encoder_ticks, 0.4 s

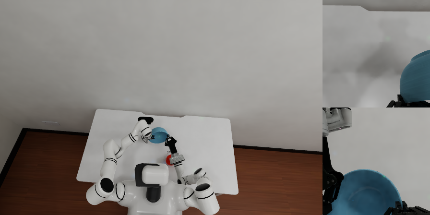R joints 34 120 -18 43 -66 -89 -21, 423 -64 188, 92 37 11, 37 -93 -3, 5. L joints -66 -111 104 76 -39 -102 -54, 391 75 190, 18 0 -98, 2 -100 1, 6. Camera -84 -26 1471, 50 2 -87, 6 -100 1
2430,3412,1840,2536,1296,1040,1807,5,1299,789,3227,2916,1600,884,1435,6

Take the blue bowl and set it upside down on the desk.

2419,3405,1829,2548,1291,1027,1805,48,1299,790,3230,2916,1597,885,1431,0
